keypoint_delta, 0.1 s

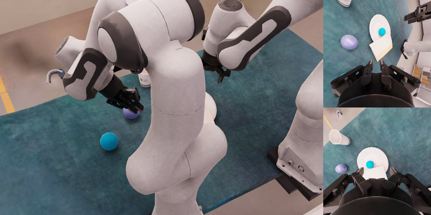R 159 953 1035, -13 99 10, 99 13 -6, 85. L -84 970 909, 62 78 -2, 75 -60 -26, 22. Camera 1118, 0 73 68, 100 0 0

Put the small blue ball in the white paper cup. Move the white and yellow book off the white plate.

R483522492496498488496500511 L497528504517482510514493505
